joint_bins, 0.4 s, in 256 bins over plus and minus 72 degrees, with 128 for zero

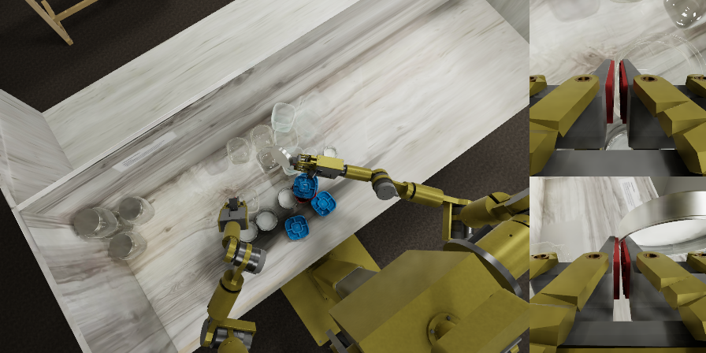R joints -98 88 -133 106 40 -4 55, 532 -28 232, 69 71 9, 5 -18 98, 2. L joints -112 -83 142 -114 -10 94 -29, 523 185 126, 44 -26 -86, -48 -88 2, 4. Camera 333 186 1257, 18 -12 -98, -57 -82 0

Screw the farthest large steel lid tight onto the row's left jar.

128 128 128 128 131 127 125 0 128 128 128 128 128 128 129 85
